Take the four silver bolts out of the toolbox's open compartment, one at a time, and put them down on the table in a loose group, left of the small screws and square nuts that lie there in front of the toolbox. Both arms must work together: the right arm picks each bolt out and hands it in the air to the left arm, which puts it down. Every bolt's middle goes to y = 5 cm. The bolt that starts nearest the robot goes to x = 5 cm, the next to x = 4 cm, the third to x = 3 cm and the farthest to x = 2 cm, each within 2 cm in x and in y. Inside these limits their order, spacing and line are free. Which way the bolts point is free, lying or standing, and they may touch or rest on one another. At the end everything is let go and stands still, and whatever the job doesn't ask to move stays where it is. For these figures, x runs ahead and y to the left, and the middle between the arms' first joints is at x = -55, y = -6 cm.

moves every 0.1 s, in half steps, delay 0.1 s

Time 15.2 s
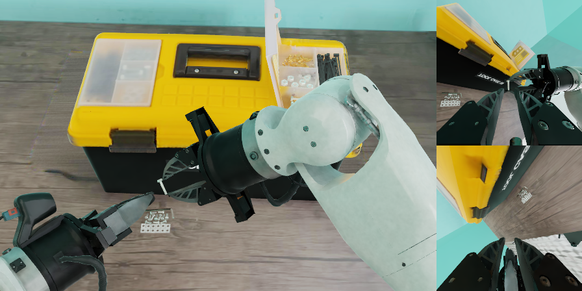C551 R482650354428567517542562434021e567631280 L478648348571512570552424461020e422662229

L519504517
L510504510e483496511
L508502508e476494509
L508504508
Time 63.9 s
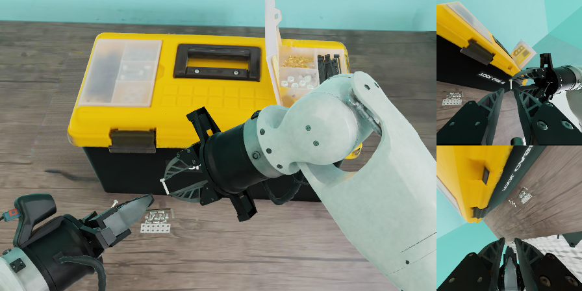C551 R483650354428567516543562434021e567630280 L477649348571513569552424461019e410658230

Re492510496 L502496500
Re492510496 L502496500
L502496500
L502496500
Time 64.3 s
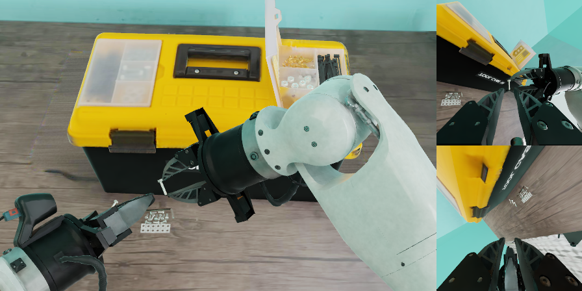C551 R482650354428567516543562434021e566631280 L478649348571513570552424461019e410658231

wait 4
L510500510
L517502517
L519504519
L511504512
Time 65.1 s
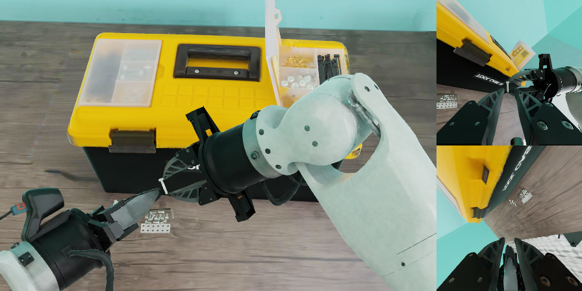C551 R482650354428567517542562434021e566631280 L480649350571512569552424461019e412659233

L508504508
L508504510
L511504512
L511504512
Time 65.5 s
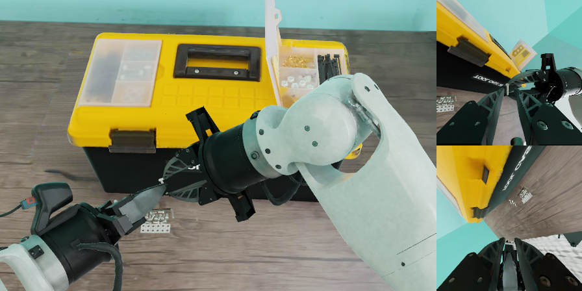C551 R482650354428567517542562434021e566631280 L482649352571512569552424461019e413659235

L510504510
L508502508
L504502504500500500480
L502502502500500500480
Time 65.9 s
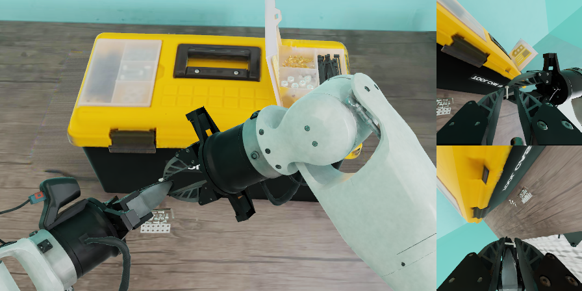C551 R482650354428567517542562434021e566631280 L483649354571513570552424461014e414659237

L502502500500500500492
hold
L504498498
L504498498
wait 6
R500500500500502500514
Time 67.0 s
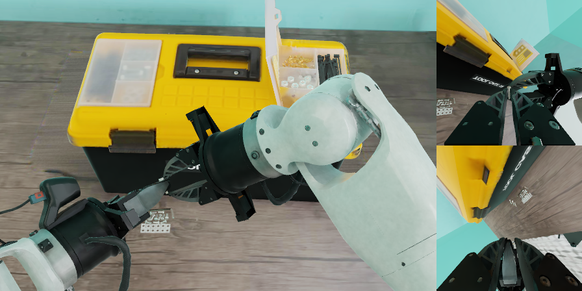C551 R483650354428567517542562434021e566631279 L483650354570513570552424461004e414659237

R500500500500502500507
R506494498 L487500487
R512490497 L467502480500498506497
R522480497 L457522486503498520497
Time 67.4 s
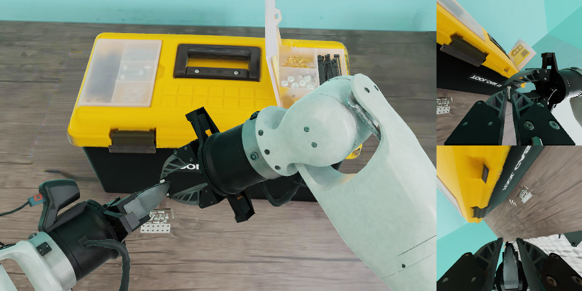C551 R482649354428567517542562434028e566631279 L484649353571512569551424460004e414659236

R530474495e508502496 L454540498505500530497
R538466494e512500493 L454554510508500534497
R540462494 L459560516508500536497
R538464494 L459560520506500538497
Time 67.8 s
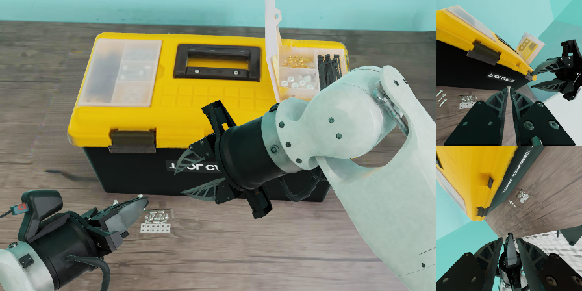C551 R488644352428567517542562434028e569631278 L475657352568523570566439457004e405656234

R534466496 L459560520506500538497
R526474497 L459558520508500538497
R520480499 L459560520508500538497
R510488500 L457558520508500536497
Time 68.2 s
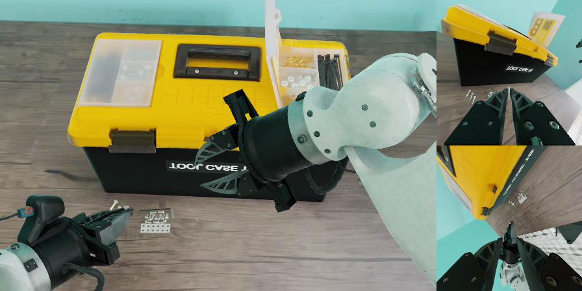C551 R494639351428567517542562434028e572629277 L467669355560537571579461453004e399652237

R506492500 L457558518506502536497
R504496500 L461558520506500538497
R504496502 L465556524508500538497
R504496502 L481554527505500526497
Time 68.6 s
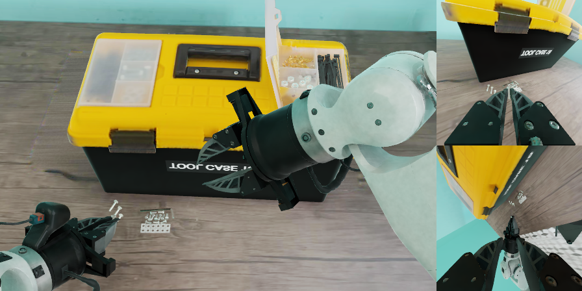C551 R495638351428567517542562434028e572629277 L461681359550548573586486451004e396649241

R502496500 L489546529503498514497
R502496500 L495538524502498508497
R504496502 L495530520500500508497
R504496502 L495524516500500506497
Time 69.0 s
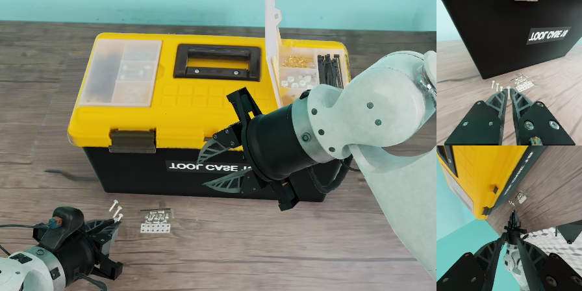C551 R495638351428567517542562434028e572629277 L460689363545550574587496450004e398649245

R502496500 L495514512e512506503
R502496500 L494514508
R504496502 L494514510500498504497
R504498502 L494514510
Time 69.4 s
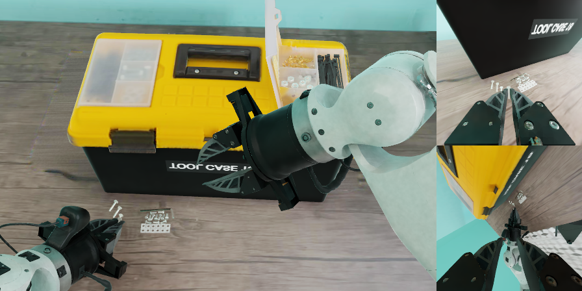C551 R495638351428567517542562434028e572629277 L460692365544551574586498450004e400650247

R502496500 L496510510
R502496500 L494510510
R504498502 L496512510500498504497
R504498502 L496508508
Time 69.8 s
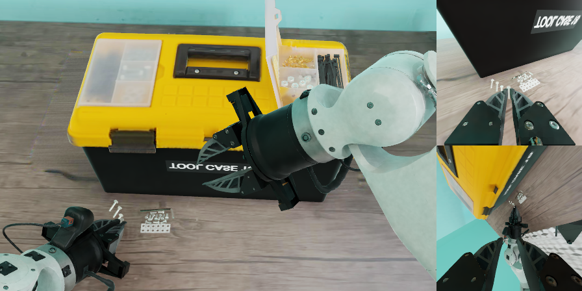C551 R495638351428567517542562434028e572629277 L461695367543552574586499450004e401651248

R502496500 L494504506
R502496500 L492502504
R502498502 L494502504
R504498502 L494500502
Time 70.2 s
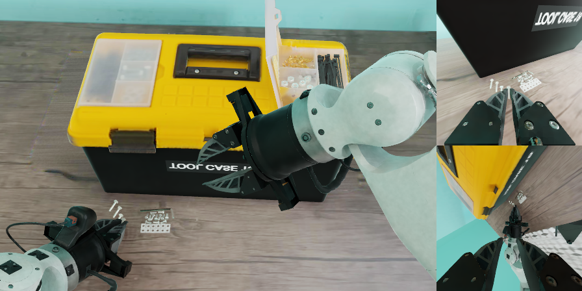C551 R495638351428567517542562434028e572629277 L461695367543552574587500450004e402651249

R504496502 L492500502
R502496500 L492500502
R502496500 L492502502
R502496502 L492502504
R504498502 L492500504
R504498500 L492500502
R502496500 L492500502
R502496502 L492500502
R502498502 L492500502
R504498500 L492500502
R504498500 L492502502
R502496500 L492502502
R502496502 L492502502
R502498502 L492502502
R504498500 L492502502
R502498500 L494502502
R502498500 L494502502
R502498500 L494500502
R502498502 L496500502
R504498502 L496500502
L496500502
L496500502502500500514
L496498502502500500506
hold
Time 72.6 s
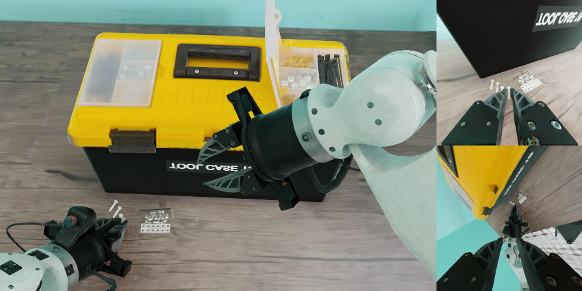C551 R495638351428567517542562434028e572629277 L461695368543552574587500450006e402651249

hold
L491490488
L487480479
L482464465
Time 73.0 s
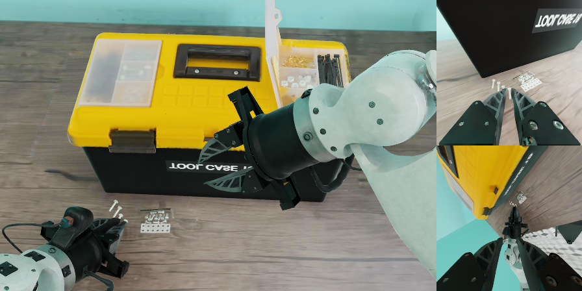C551 R495638351428567517542562434028e572629277 L459694366542552574587501450008e400650247

L480452453
L482458461
L489470471
L495486484
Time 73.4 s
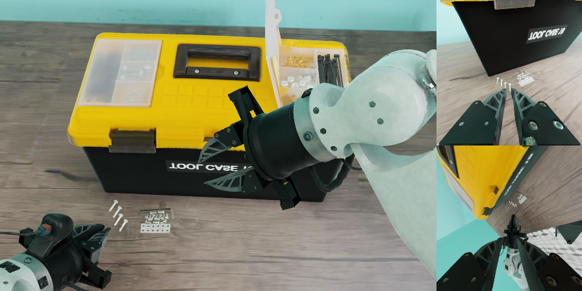C551 R495638351428567517542562434028e573629277 L455686359542552574587501450008e395648241

L500496494
hold
hold
hold
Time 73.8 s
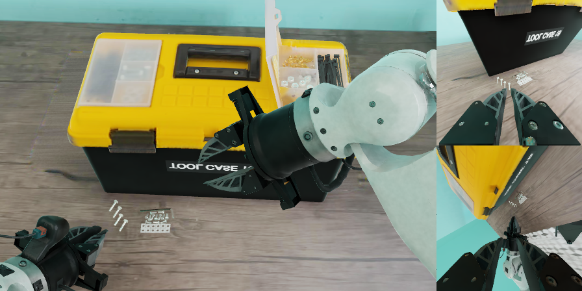C551 R495638351428567517542562434028e573629277 L455685357542552574587501450008e393648239

hold
hold
hold
hold
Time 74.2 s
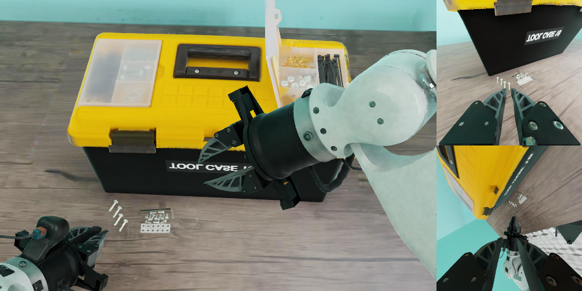C551 R495638351428567517542562434028e573629277 L455685357542552574587501450008e393648239

hold
hold
hold
hold
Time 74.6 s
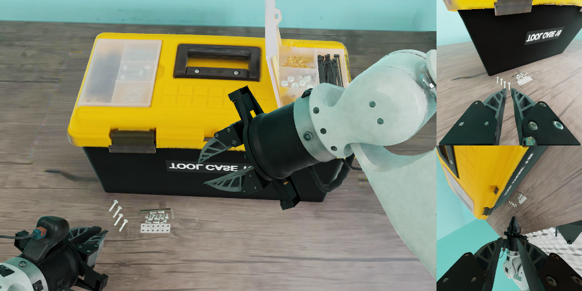C551 R495638351428567517542562434028e573629277 L455685357542552574587501450008e393648239

hold
hold
hold
hold
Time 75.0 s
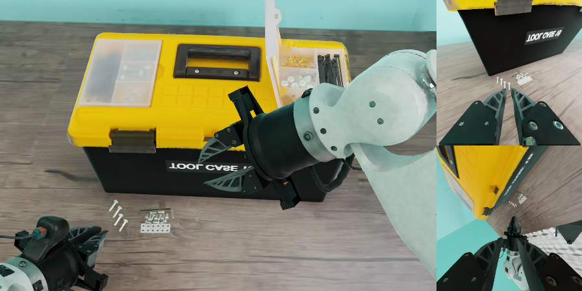C551 R495638351428567517542562434028e573629277 L455685357542552574587501450008e393648239

done
